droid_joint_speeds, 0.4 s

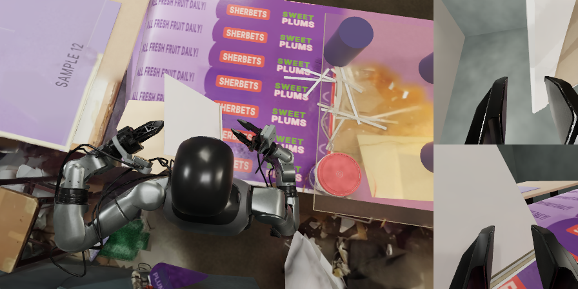R joints 5 -24 2 -23 40 7 55, 221 -57 89, 44 88 17, 89 -41 -21, 30. L joints 78 62 90 -38 6 -56 19, 155 140 268, 61 -79 6, 14 3 -99, 30. Camera -5 -5 928, 19 0 -98, 12 -99 2

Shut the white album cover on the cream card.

[0.00, -0.01, 0.00, -0.01, 0.01, 0.00, -0.01, 0.63, 0.00, -0.26, -0.19, 0.33, 0.29, -0.37, -0.02, 0.63]
